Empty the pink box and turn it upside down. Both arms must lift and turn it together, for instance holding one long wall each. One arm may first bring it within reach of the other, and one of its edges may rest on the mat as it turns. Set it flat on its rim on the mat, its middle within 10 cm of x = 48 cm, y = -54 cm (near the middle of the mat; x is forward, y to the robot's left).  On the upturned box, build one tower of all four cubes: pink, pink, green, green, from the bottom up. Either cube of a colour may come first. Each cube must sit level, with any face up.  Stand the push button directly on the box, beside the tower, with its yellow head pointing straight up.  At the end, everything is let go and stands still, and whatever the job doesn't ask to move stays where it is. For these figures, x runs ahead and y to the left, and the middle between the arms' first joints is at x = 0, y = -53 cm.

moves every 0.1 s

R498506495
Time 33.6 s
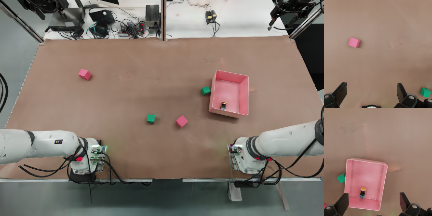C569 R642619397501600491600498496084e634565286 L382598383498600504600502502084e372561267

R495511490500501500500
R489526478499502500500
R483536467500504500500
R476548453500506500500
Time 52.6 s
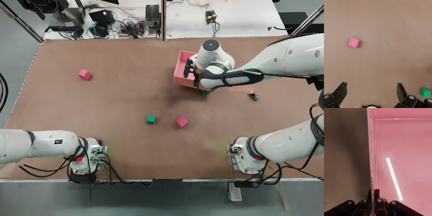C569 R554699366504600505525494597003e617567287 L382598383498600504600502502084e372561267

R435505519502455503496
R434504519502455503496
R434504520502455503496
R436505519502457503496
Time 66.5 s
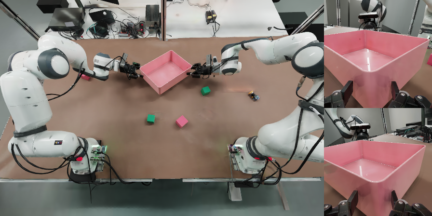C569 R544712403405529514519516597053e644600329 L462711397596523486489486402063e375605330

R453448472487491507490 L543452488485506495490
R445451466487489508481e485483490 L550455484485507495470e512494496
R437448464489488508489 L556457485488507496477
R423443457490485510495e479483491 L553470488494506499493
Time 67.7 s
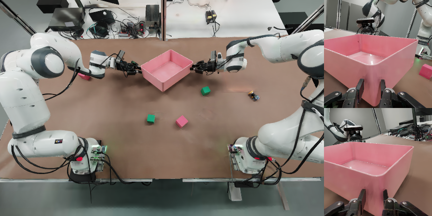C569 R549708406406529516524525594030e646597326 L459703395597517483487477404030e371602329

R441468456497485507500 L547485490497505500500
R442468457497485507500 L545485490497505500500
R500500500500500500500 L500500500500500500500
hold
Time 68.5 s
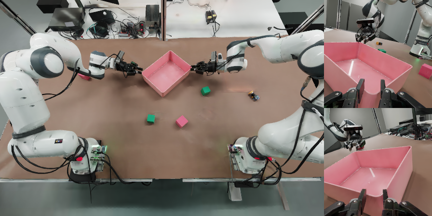C569 R550708405406529516524525594029e646597326 L459704395597517483487477404029e371602329

R496496501 L503498501
R496496501 L501499502
R496496501 L500499502
R496496501 L500499502
R498496501500500500510 L499499502500500500513
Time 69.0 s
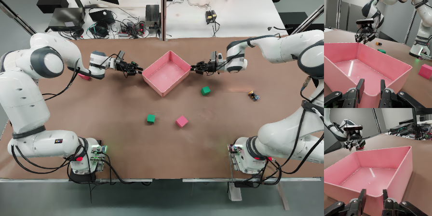C569 R550708405406529516524525594029e646597326 L459703395597517483487477404030e371602329

R499496502500500500510 L497499502500500500513
R504497502500500500529 L493499501500500500534
R510498504500500500519 L489499500500500501522
R514502505501499500532 L488505499502499502530
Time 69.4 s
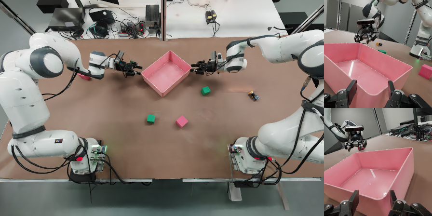C569 R549707405405528516523525594056e646597326 L458703395597516483487477403060e370602329

R516504506502498499519 L488510497504499503517
R514513507507494498516 L491521495508498505511
R511521508510489497500 L495531495511496507500
R506530509514485497500 L498537495514494509500
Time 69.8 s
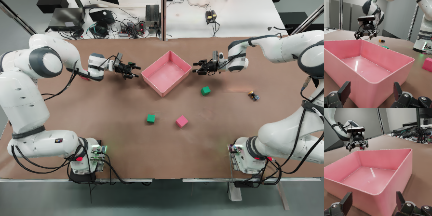C569 R552708406405528514520520596074e647597327 L455707395597519486489483402074e369602329

R502538512515483497500 L501540495515494510500
R499540512515484497500 L503537495514495509500
R498539512513485497500 L504532495512495509500
R498530510509490498500 L503521498508497507500
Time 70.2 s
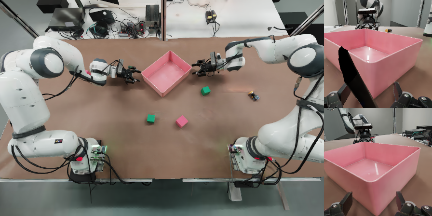C569 R552716408404528504505504600074e647607332 L456719393596527497497498400075e371602329

R500520508505493498500 L502512499504499505500
R502513505502496498500 L501505501502500503500
R504509503501497497500 L500502503
R505508501501497497500 L500502503
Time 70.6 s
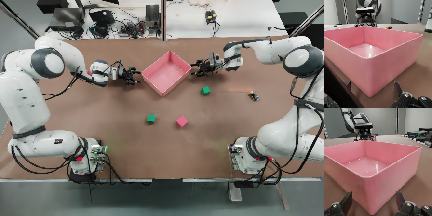C569 R551718410404527503503501600074e646610334 L456721392596529498498500400075e372602329

R505509500501497497500 L500502503
R505509500500497497500 L500502503
R505509500500497497500 L500501503
R505509500500497497500 L501500502
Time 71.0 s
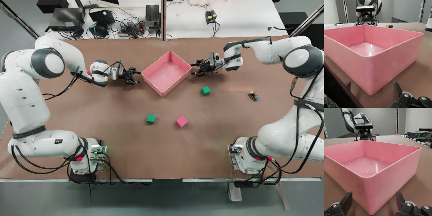C569 R551718410404527503503501600074e646610334 L456722393595530498498500400075e372602329

R505509500500497497500 L501499502
R505509499500497497500 L501499502
R505509499500497497500
R504508500499498497500
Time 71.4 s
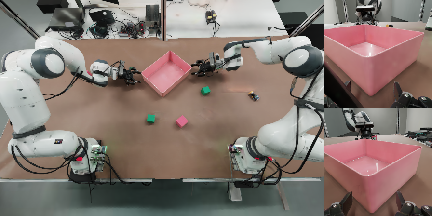C569 R552719410404528502502500600074e646610334 L456722393595530498498501400075e372602329

R503507500499498498500
R503506500499498498500
R503506500
R503506501
R503506500
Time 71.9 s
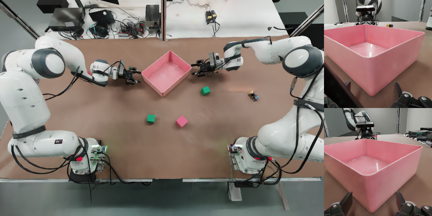C569 R552719410404528502502500600074e646610334 L456721393595530498498501400075e372602329

R502506500
R502507500
R502507500
R503507500
R503507500
R503506501
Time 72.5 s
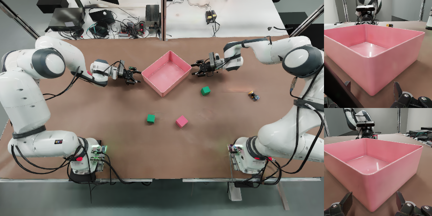C569 R552719409404529501501500600074e646610334 L456721393595531498498501400074e373602329

R502505501
R500503501
R500503501
R500502500
R500502501
hold
R497503500 L504500499
R492503499 L509500499
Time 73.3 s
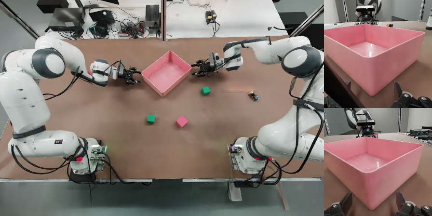C569 R552720409404529501501500600074e646611334 L456721393595531498498501400074e373602329

R483505498 L517500499
R475506498498500498500 L524500499
R470507499498501498500 L529501500
R468507501498502498500 L531502502499499501500
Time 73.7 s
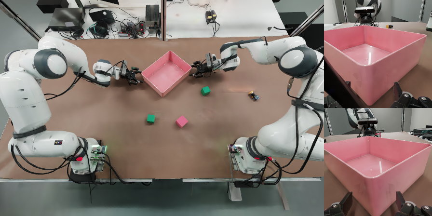C569 R546721407405530498498501600074e643612335 L462721392595530498498501400074e375602329

R469504501498502499500 L531502504
R471502502498503500500 L531502505
R474499501498503501500 L531501505500500498500
R472496495498501503500 L532499503500501497500
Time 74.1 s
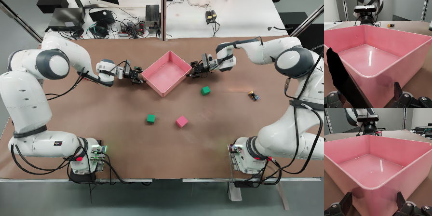C569 R541722407405531497497501600075e640613336 L467721393595532499499500400075e378602328

R466494491498500504500 L538496503500502496500
R460492488497499504500 L544493503500502495500
R458492487497499504500 L545493503500502495500
R457492487497499504500 L545493503500502495500
R457493487497499504460 L545494503500502495460
R457493487497499504460 L545494503500502495460
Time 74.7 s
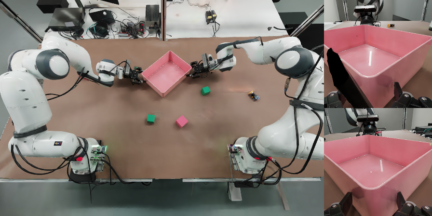C569 R541722407405531497497501600075e640613336 L467721393595532499499500400075e378602328

R457493487497499504460 L544494503500502495460
R456493487497499504490 L544494503500502495490
R456489487497499504490 L544490503500502495490
R456486487497499504490 L544487503500502495490
R455480487497499504490 L544481503500502495490
R456475487497499504490 L543476503500502495490
R455469487497499504490 L543470502500502495490
R455463485497499505490 L543465501500502495490
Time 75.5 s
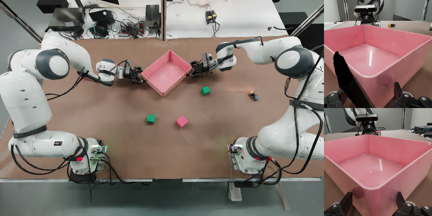C569 R541722408405532498498501600074e640612336 L467720394595532499499500400075e378602328

R455461483497499505490 L543462500500503494490
R455460481497498505490 L543462498500503494490
R455465479497498505490 L543466496500503494490
R455469476496498505490 L543471494499503494490
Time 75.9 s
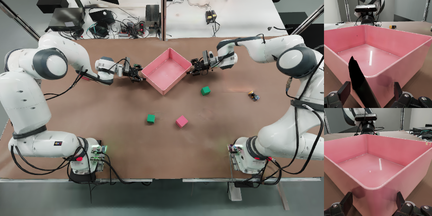C569 R541718410405532499499500600073e640610335 L467716396595532500500501400075e378600327

R456473474496498505490 L542474492499503494490
R456475473496498505490 L542476491499504494490
R456476474496498505490 L542477492499504494490
R456475474496498505490 L542477492499504494490
R456475474496498505490 L542477493499504494490
R456475475496498505490 L542477493499504494490
R456475475496498505490 L542477493499504494490
R456475475496498505490 L542477493499504494490
R456475475496498505490 L542477493499504494490
R456475475496498505490 L542477493499504494490
R456470475494498506490 L542471493497504493490
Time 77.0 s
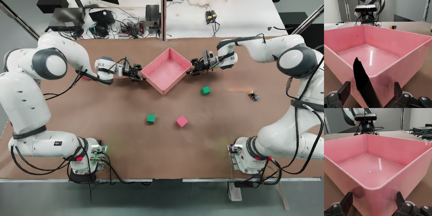C569 R541717410405532499499500600073e640610335 L467716395595532500500500400075e378599327

R456465475492498506490 L542466493495504493490
R456456475488498506490 L542457492491504491490
R456449474485497506490 L541450492488504489490
R455452472488496507490 L540454491491505490490
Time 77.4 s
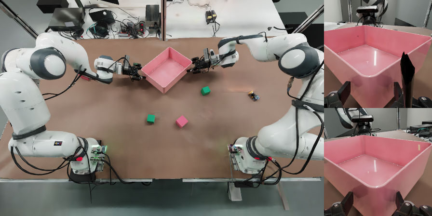C569 R542713412405532500502508600071e640608334 L467711396595530499502492400075e377598326

R455450469486495507490 L539452490489505489490
R456450467483494507490 L539450488486505489490
R457449465479494507490 L538448487482505487490
R458448465477494506490 L537447487480505486490
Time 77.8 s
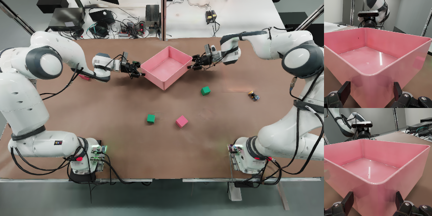C569 R541705412404529497504523597071e640605332 L467703396597523497502478403074e376596325

R458448466476495507490 L537448487479504486490
R458448466475495507490 L536449487478504486490
R458450466474496507490 L536451487477503486490
R459451466473496507490 L536451488476502485490
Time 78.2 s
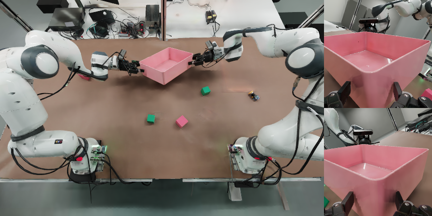C569 R541697411404525493505542591070e641602330 L467695395599513494501458409074e373595324

R459453467473497507490 L536453488476501485490
R459454467473498507490 L536454489476500484490
R459455468473499508490 L537456489476498484490
R459456468473500508490 L536458489476497484490
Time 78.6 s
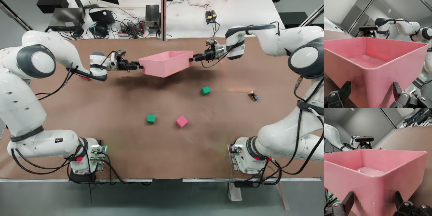C569 R541690410403521490507566575070e641599329 L467686394600499497497435424073e370595324

R459458468473502508490 L536461489475497485490
R458459468473503508490 L536463489475496486490
R458461467473504508490 L535465489475496487490
R458462467474504507490 L535467488475496488490
